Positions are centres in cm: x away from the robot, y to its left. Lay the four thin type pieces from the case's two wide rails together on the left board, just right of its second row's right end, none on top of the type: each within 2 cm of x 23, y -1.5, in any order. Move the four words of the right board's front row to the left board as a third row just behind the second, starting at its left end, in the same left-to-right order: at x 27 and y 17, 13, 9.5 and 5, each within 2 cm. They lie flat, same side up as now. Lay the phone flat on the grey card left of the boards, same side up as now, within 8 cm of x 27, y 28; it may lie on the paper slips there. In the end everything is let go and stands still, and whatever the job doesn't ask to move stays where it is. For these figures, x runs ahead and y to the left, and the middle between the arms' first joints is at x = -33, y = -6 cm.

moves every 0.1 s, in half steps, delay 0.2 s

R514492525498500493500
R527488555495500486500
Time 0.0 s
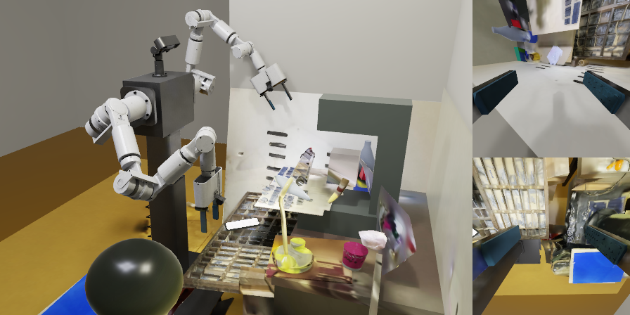C520 R477680575502600498466498406094e426642565 L559615761551583478422555530094e462512799

R542482581494498478500
R551474598492498474500e534494528
R554474605490498473500e538484526
R557474605492496471500
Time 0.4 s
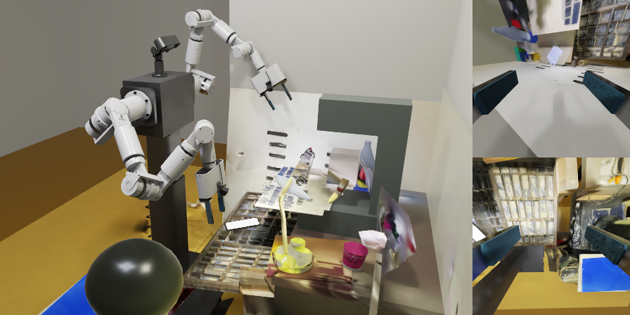C520 R484676587514599493464499407094e431642569 L559615761551583478422555530094e462512799

R557478607492496471500
R556480602489496472500e558430516
R559486604489496472500
R560490607489496472500
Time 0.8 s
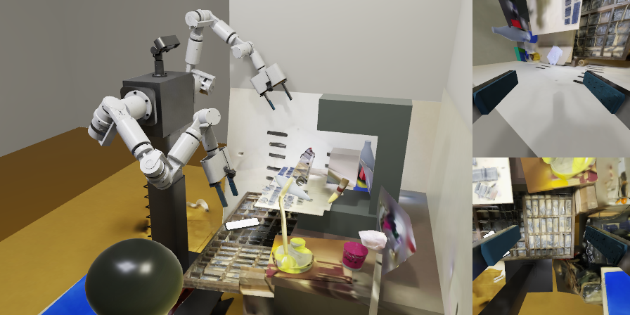C520 R497671609535593486463500407094e440633572 L559615761551583478422555530094e462512799

R554494605489498474500
R550496600491498476500
R540498577493496482500e530490560
R527500555496498489500e523484540
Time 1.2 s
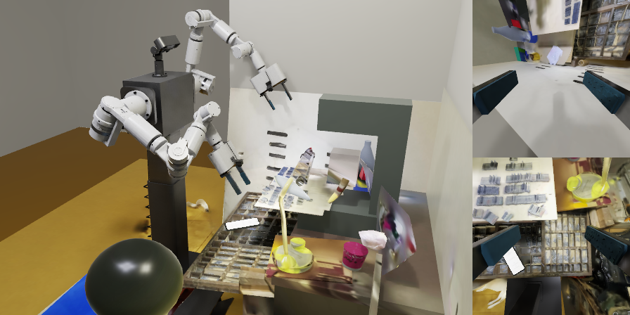C520 R510669630554582479464500407094e451630587 L559615761551583478422555530094e462512799

R511500528498498493500
R499502512
R496502505
R496502505
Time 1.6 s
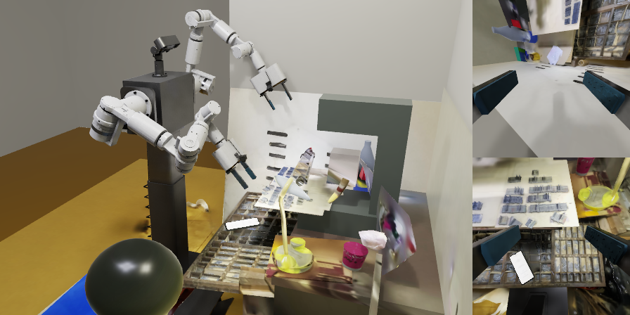C520 R515668640560577478465500406094e455629595 L559615761551583478422555530094e462512799

R499502504
R499502502
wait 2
R527510488498492496460
R554522475497484490460
R566534462497482490469
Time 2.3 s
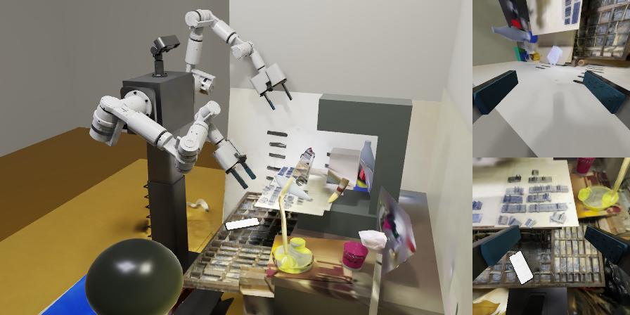C520 R516668639561576478467500406089e454629594 L559615761551583478422555530094e462512799

R569544454497480490483
R537542468498488493494
R504538481
R498520493e496496489
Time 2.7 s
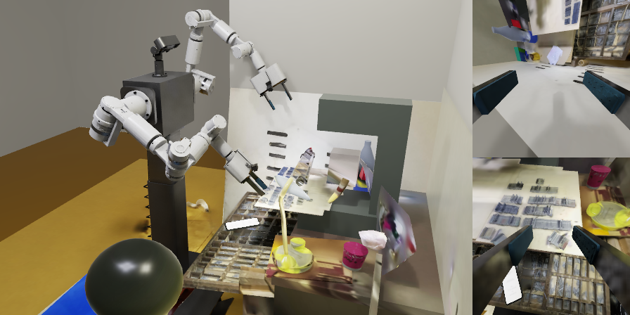C520 R529676632569571485479500402056e448631583 L559615761551583478422555530094e462512799

R500504497e502490494
hold
hold
hold
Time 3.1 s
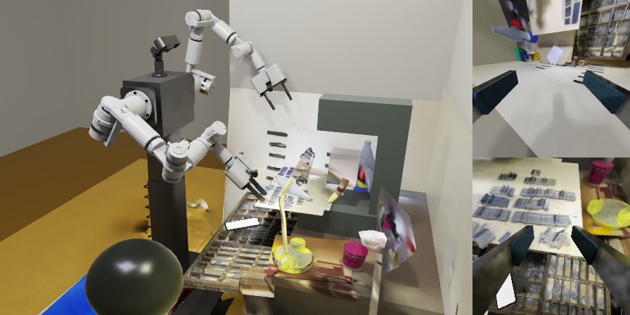C520 R529680630569571486480499402054e446632580 L559615761551583478422555530094e462512799

hold
R500502500501496498500
R500504500503492500500
hold
R498502499500494500500
R500504500500490500500
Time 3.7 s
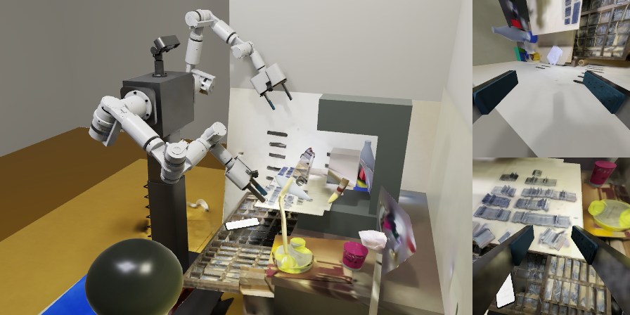C520 R529680630570571488483500401054e445631578 L559615761551583478422555530094e462512799

R500504500500494500500e499482484
R500504500500496500500e501480486
R500504500500492500500
hold
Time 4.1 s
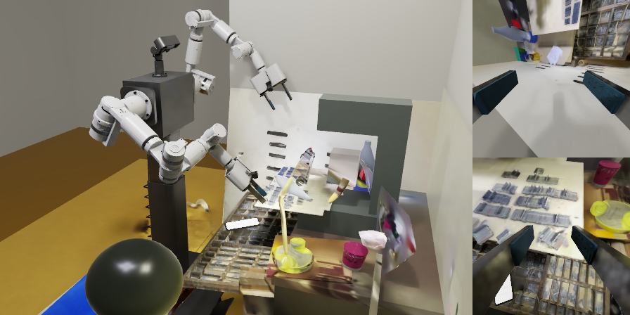C520 R529681630570571491487500401054e444630576 L559615761551583478422555530094e462512799

hold
R500504500
R500504500
R500504500e504486495
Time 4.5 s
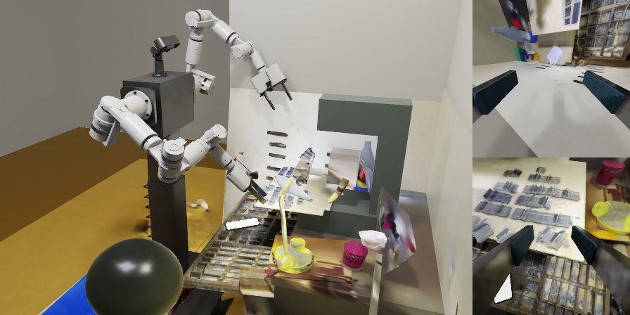C520 R529681630570571493490501401054e444628574 L559615761551583478422555530094e462512799

R499504502e504484495
R500502500
R500502500
R500504500
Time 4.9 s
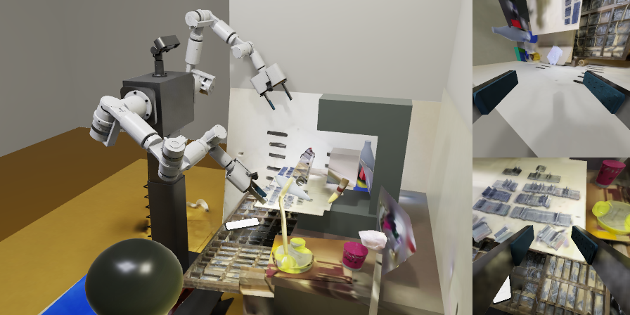C520 R529682630570571493490500401054e444627574 L559615761551583478422555530094e462512799

R500504500
R499504502
Re505486496
R500504500e505484496
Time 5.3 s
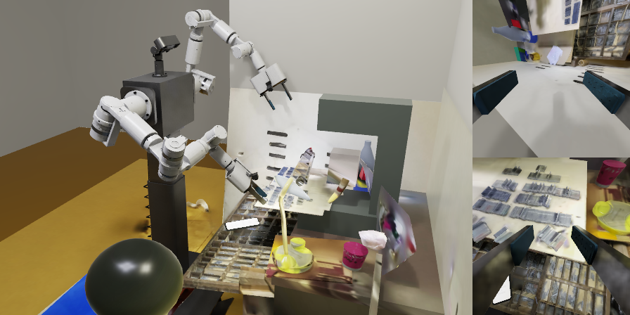C520 R530682630570571493490500400054e444627574 L559615761551583478422555530094e462512799

R500500500
R500500500
hold
hold
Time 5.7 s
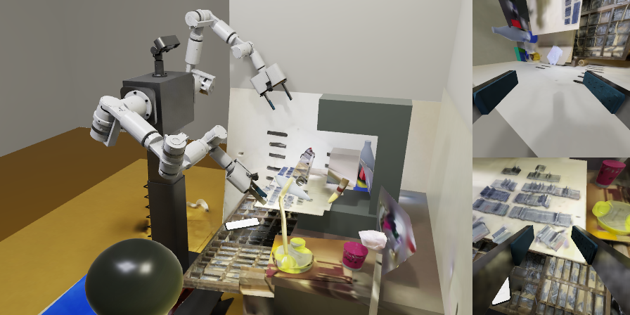C520 R530682630571571493490500401054e445625573 L559615761551583478422555530094e462512799

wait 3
R500500500500500500460
R500500500500500500460
R500500500500500500460
R500500500500500500460
R500500500500500500460
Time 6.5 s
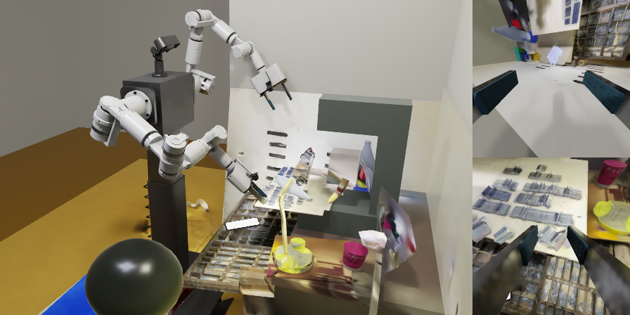C520 R530682630571571493490500400041e445625573 L559615761551583478422555530094e462512799

R500500500500500500460
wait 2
R500486500
R500472500
R500470500
R501474498
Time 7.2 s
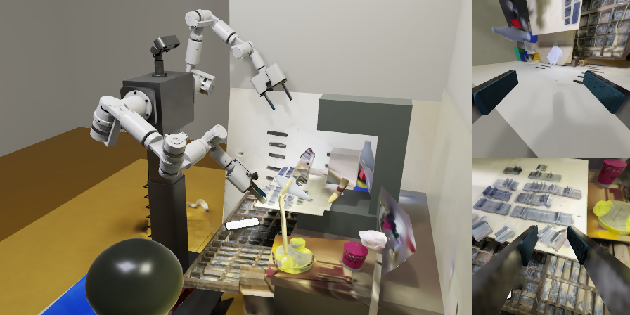C520 R529681630570571494490500400041e445624573 L559615761551583478422555530094e462512799

R501486498
R500496500
hold
hold
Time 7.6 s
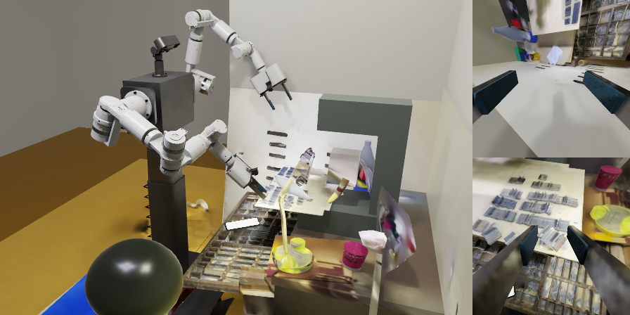C520 R529677630570571494490501400041e446622573 L559615761551583478422555530094e462512799

hold
R518498523500496500490
R534498548500492500490
R553496577500486500490
R565496596500482500490
R568496603501480498490
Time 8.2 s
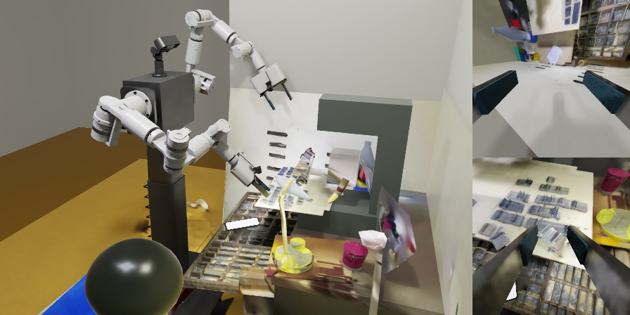C520 R534677636570571496495500400041e449622578 L559615761551583478422555530094e462512799

R568496603501480498490
R569496601500482500490
R569496601500482500490
R567496605503480500490e520502600
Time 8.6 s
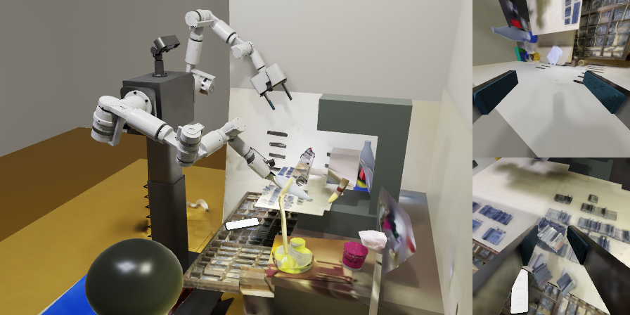C520 R550677657570571506509499400041e457621595 L559615761551583478422555530094e462512799

R568498603503482500490e516498609
R554520578502488501490
R542536554500494500490
R526528532
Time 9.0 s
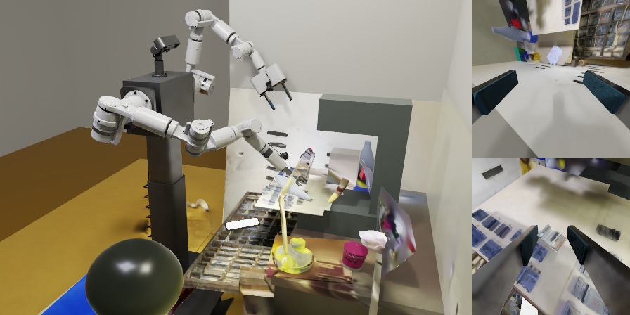C520 R565677678569571516523499403041e462620615 L559615761551583478422555530094e462512799

R510520513
R504510505
hold
hold
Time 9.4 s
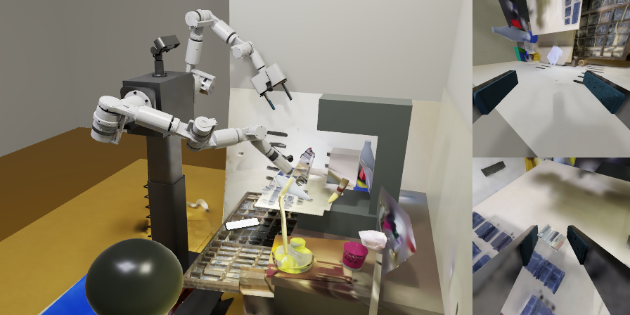C520 R570682683569571517524500403041e462619626 L559615761551583478422555530094e462512799

hold
R500500500500500500540
R500500500500500500540
R500500500500500500540
R500500500500500500534
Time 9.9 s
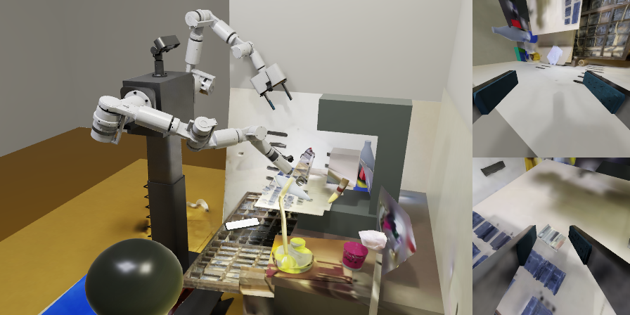C520 R570682683569570517524500403053e462619626 L559615761551583478422555530094e462512799

R500500500500500500521
R500500500500500500508
hold
hold
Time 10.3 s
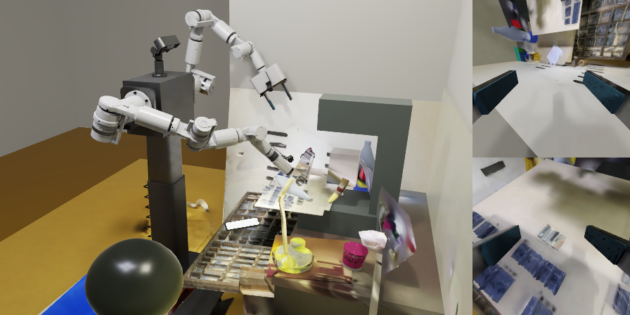C520 R570682683569571517524500403094e462619626 L559615761551583478422555530094e462512799

hold
R491474496
R482448491
R445460474499510504500
R408480456498518509500
R397494451498516509500
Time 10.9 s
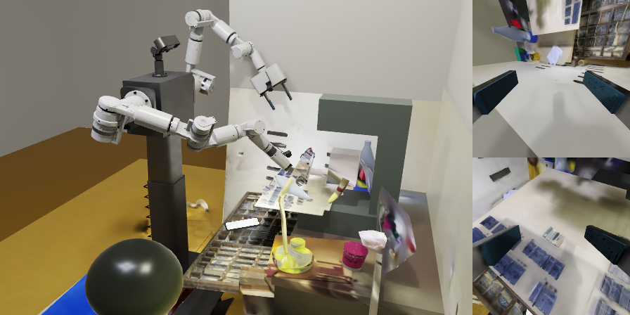C520 R566675683569571517523501403094e463619621 L559615761551583478422555530094e462512799

R398504449498518509500
R397508451497520510500e486524459
R397506451498520509500e485526466
R397512451498520509500
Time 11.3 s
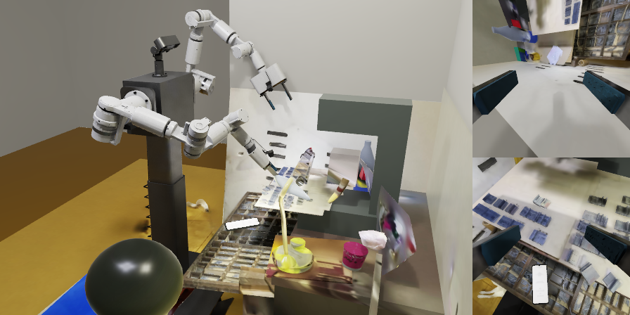C520 R544674673565576507509501400094e461621608 L559615761551583478422555530094e462512799

R399516452498520509500
R406538452500518510500
R417560451499518512500
R432580454500520510500
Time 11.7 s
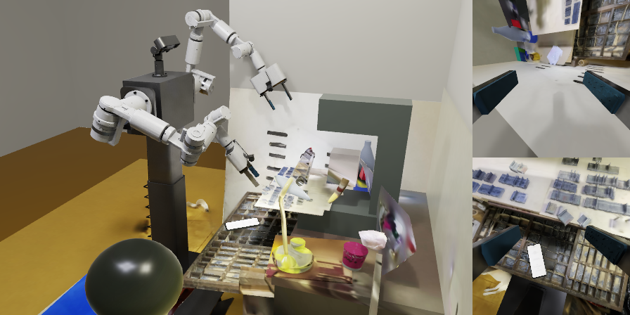C520 R521677663560580497493501400094e458626601 L559615761551583478422555530094e462512799

R447592458501518508500
R451598459503516510500
R453600460503516510500
R456594462501516508500
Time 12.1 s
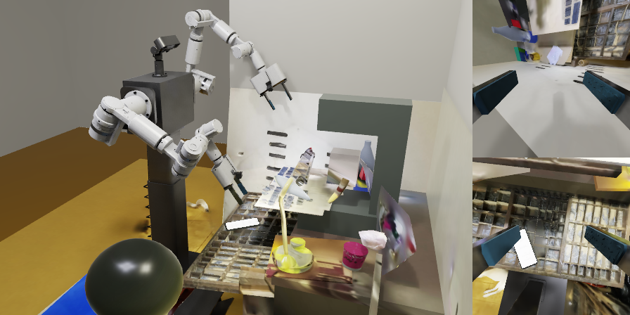C520 R507695653553584489479501402094e451636597 L559615761551583478422555530094e462512799

R459586464501516508500
R469564474500512507500
R478544483501508506500
R489522492
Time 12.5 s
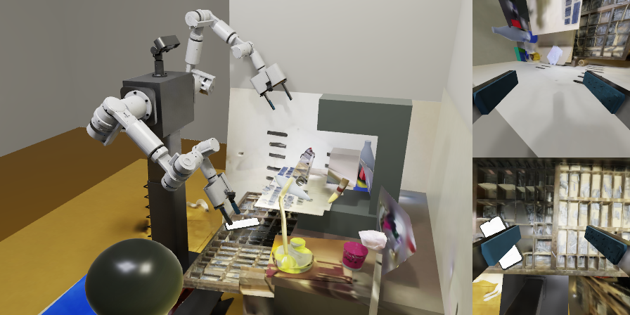C520 R498714645546588484468500405094e443645593 L559615761551583478422555530094e462512799

R497504498
hold
hold
R495510504499486494460
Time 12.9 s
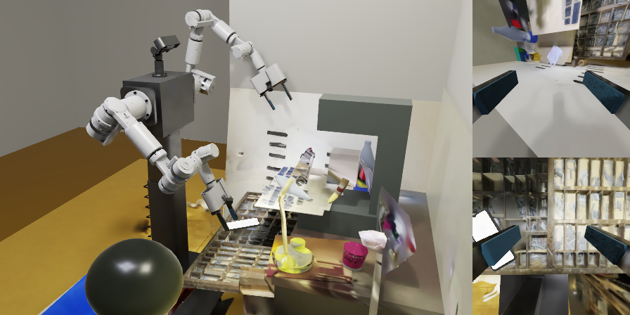C520 R496718644544588484465500406094e441647592 L559615761551583478422555530094e462512799

R490520507499474492460
R483530510500460487460
R478536513499448482460
R473542512499446482460
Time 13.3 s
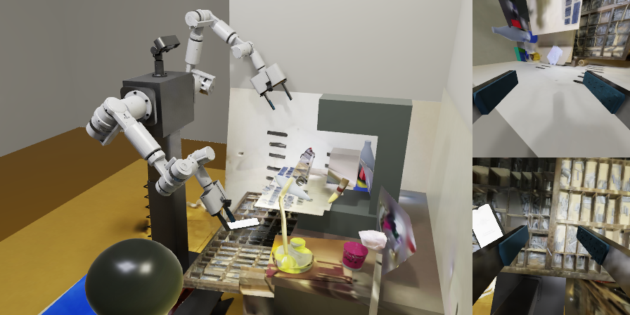C520 R495721645550586490479501402063e438648587 L559615761551583478422555530094e462512799

R475546514499446482469
R478552509500458487482
R481556506500468490493
R489544504499484494500
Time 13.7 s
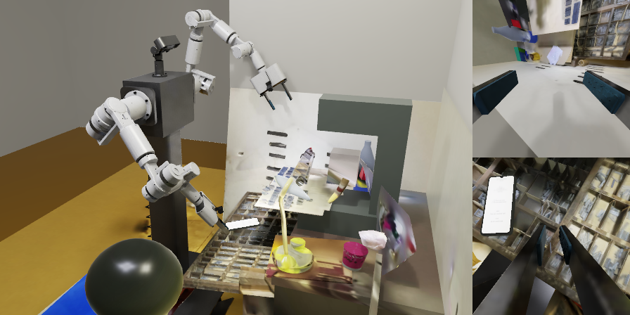C520 R490730649561578513519501402017e429647575 L559615761551583478422555530094e462512799

R493530502
R498514503
R499504502
hold
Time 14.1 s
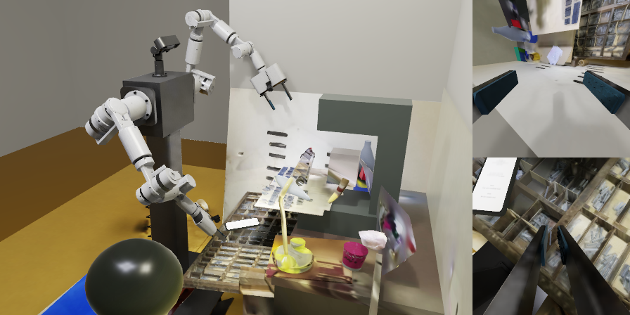C520 R488739649562576518530499404013e425649573 L559615761551583478422555530094e462512799

hold
R500502500
R499504502
hold
R499502502
R499502502
